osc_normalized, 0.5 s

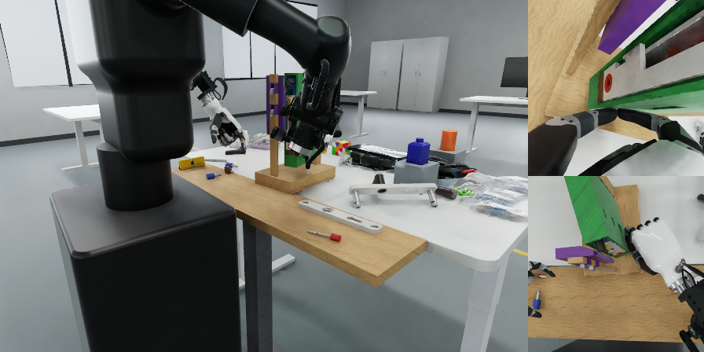R 414 -40 118, 14 65 -75, 80 36 47, 0, tips -3 126 200, -3 147 204, -13 120 143, -34 125 145, -52 130 146. L 284 144 122, -35 -67 -65, 90 -5 -43, 94, tips 10 77 206, 12 191 214, 20 120 144, 41 126 145, 59 131 145. Camera -231 -769 348, 55 78 -30, 81 -58 -1

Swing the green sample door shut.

[-0.054, 0.104, 0.001, 0.008, 0.014, -0.008, 1.00, 0.000, 0.000, 0.000, 0.000, 0.000, 0.000, 0.000, 0.000, 0.000, 0.000, 0.000, 0.000, 0.000, 0.000, 0.000, 0.000, 0.000, 0.000, 0.000, 0.000, 0.000, -0.84, 0.000, 0.000, 0.000, 0.000, 0.000, 0.000, 0.000, 0.000, 0.000, 0.000, 0.000, 0.000, 0.000, 0.000, 0.000]
